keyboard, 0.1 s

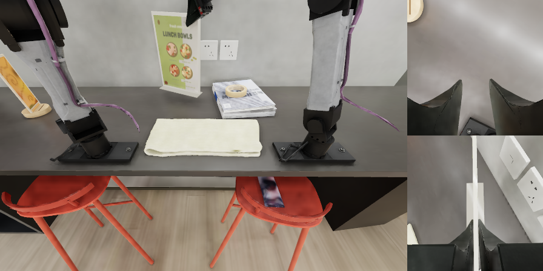R -56 32 697, -80 46 39, 43 -2 90, 4. L -488 129 528, -30 79 54, 87 0 49, 33. Camera 343, 0 64 77, 100 0 0

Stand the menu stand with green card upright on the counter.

R> a9 f1 s7 x4
